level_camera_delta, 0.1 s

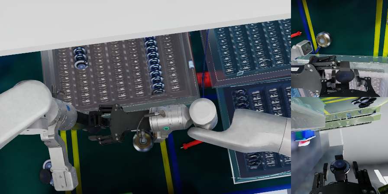R -117 861 123, -97 22 -6, 4 -10 -99, 53. L -125 862 123, 30 96 2, -95 30 -7, 40. Camera 1021, 0 98 22, 100 0 0

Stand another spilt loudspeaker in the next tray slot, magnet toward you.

R500500500500500500492 L500500500500500500489
